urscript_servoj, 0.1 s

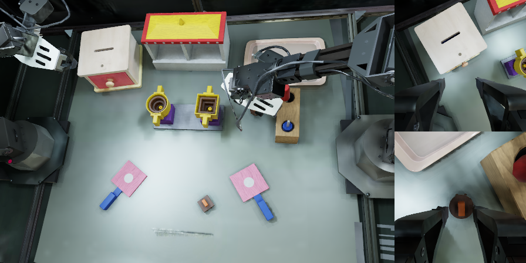R joints -17 7 32 -15 54 117, 128 -169 30, 19 -11 -98, -54 -84 -1, 29. L joints 28 -34 33 16 70 -40, 165 276 231, 39 -18 -90, -42 -91 1, 43. Camera -241 -192 854, 33 20 -92, 7 -98 -18
servoj([-0.2913, 0.1296, 0.5510, -0.2648, 0.9448, 2.0377]) # right
rq_move(138) # right
servoj([0.4860, -0.5925, 0.5791, 0.2777, 1.2279, -0.7020]) # left
rq_move(81) # left

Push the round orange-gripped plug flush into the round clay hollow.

servoj([-0.2900, 0.1346, 0.5529, -0.2653, 0.9427, 2.0419]) # right
rq_move(137) # right
rq_move(80) # left
